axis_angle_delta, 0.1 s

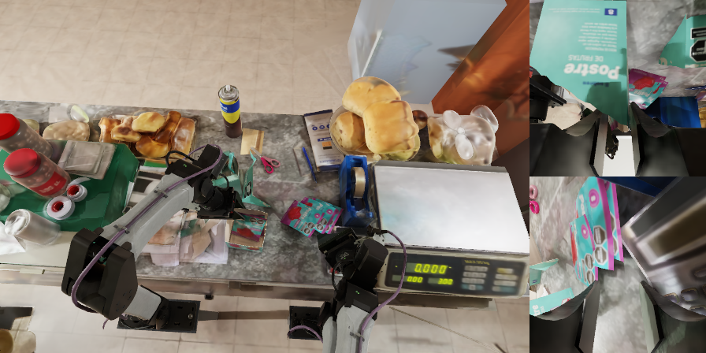R 215 -222 45, 78 11 -62, -44 -61 -66, 41. L 264 27 109, -3 -33 -94, 100 -8 0, 22. Camera 7 -45 894, 43 1 -90, 5 -100 1

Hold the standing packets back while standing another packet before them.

right position: 0.8 2.2 0.5; rotation: 0.79 -0.53 0.30 11.0; gripper: 4.2
left position: 0.0 0.0 0.0; rotation: -0.40 -0.92 -0.03 0.1; gripper: 2.1
